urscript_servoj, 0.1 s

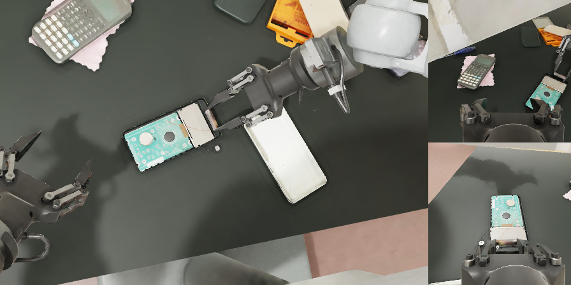R joints -9 41 -64 94 29 -4 -41, 319 8 35, -17 69 -70, 97 24 0, 38. L joints 115 -52 -56 -129 -17 25 33, 288 249 150, 61 -45 -66, -61 -79 -2, 79. Camera 178 173 858, 12 -18 -98, -18 -97 16
servoj([-0.1547, 0.7200, -1.1253, 1.6406, 0.5040, -0.0757, -0.7173]) # right
rq_move(146) # right
servoj([2.0079, -0.9119, -0.9716, -2.2569, -0.2969, 0.4437, 0.5824]) # left
rq_move(31) # left

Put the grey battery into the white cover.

servoj([-0.1552, 0.6494, -1.1284, 1.7047, 0.4990, -0.0685, -0.7150]) # right
rq_move(160) # right
servoj([1.9009, -0.7823, -0.7930, -2.1943, -0.2502, 0.4208, 0.5882]) # left
rq_move(32) # left
